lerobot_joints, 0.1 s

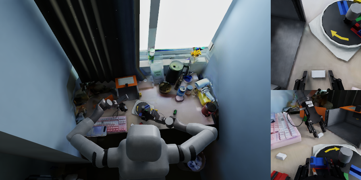R joints 45 54 -96 -94 48 -23 5, 386 -26 35, 42 87 -26, 90 -44 0, 41. L joints -50 48 68 -89 -31 36 -39, 473 121 21, 21 -54 -82, -93 -36 -1, 51. Camera -105 27 1335, 50 -1 -87, -5 -100 -2
{"right_j1.pos": 44.7, "right_j2.pos": 53.7, "right_j3.pos": -96.3, "right_j4.pos": -94.4, "right_j5.pos": 47.9, "right_j6.pos": -23.4, "right_j7.pos": 5.3, "right_grip.pos": 58, "left_j1.pos": -49.7, "left_j2.pos": 48.1, "left_j3.pos": 68.2, "left_j4.pos": -89.4, "left_j5.pos": -31.4, "left_j6.pos": 36.3, "left_j7.pos": -38.7, "left_grip.pos": 73}

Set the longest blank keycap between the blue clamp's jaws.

{"right_j1.pos": 44.7, "right_j2.pos": 53.7, "right_j3.pos": -96.3, "right_j4.pos": -94.4, "right_j5.pos": 47.9, "right_j6.pos": -23.4, "right_j7.pos": 5.3, "right_grip.pos": 47, "left_j1.pos": -49.5, "left_j2.pos": 47.7, "left_j3.pos": 68.4, "left_j4.pos": -88.7, "left_j5.pos": -31.4, "left_j6.pos": 36.0, "left_j7.pos": -39.0, "left_grip.pos": 42}
